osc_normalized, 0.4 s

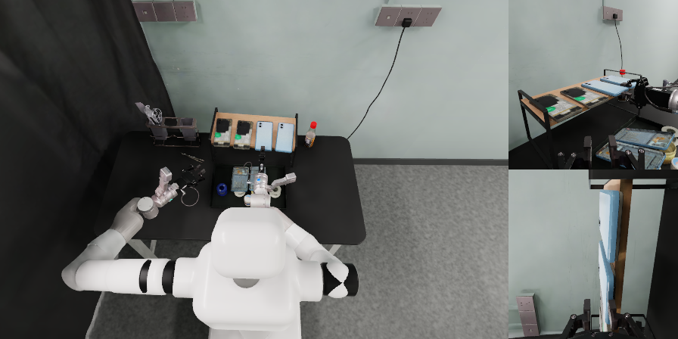R 607 -54 171, 100 -6 -1, -1 -1 -100, 22. L 483 212 199, 69 -72 0, -72 -69 0, 21. Camera -173 -7 1263, 53 -1 -85, 1 -100 1

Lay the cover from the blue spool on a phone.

[0.040, -0.004, 0.001, 0.000, 0.000, 0.000, 0.38, 0.000, 0.000, 0.000, 0.000, 0.000, 0.000, 0.38]
